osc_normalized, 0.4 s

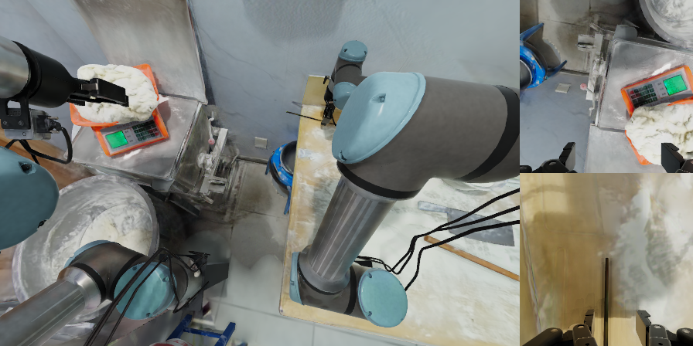R 632 -254 34, -1 0 -100, -95 30 1, 46. L 371 334 428, 48 1 -88, 0 100 2, 88. Camera 72 -2 767, 38 2 -92, 2 -100 -2

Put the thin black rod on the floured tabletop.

[0.027, -0.002, -0.087, 0.000, 0.000, 0.000, -0.04, 0.000, 0.000, 0.000, 0.000, 0.000, 0.000, -1.00]
